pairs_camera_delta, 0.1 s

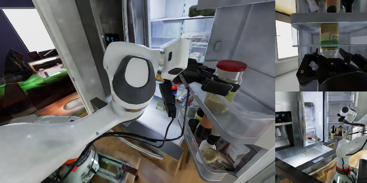R 261 -34 321, 98 17 10, 1 -57 82, 89. Camera 863, -9 -82 -57

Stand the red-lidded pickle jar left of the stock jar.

position x=+4 y=-2 z=-1 rotation rx=-0.5 ry=+0.9 rz=-1.3
